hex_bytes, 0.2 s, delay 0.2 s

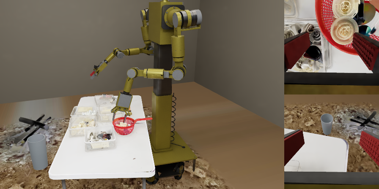R -484 656 2272, -71 69 -15, -25 -5 97, 83. L -163 765 1567, -28 96 -6, 95 28 16, 68. Base. Camera 884, 0 34 94, 100 0 0

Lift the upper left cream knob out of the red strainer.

80080080080080080000083C83A7C57777D3A4B2BD800800800
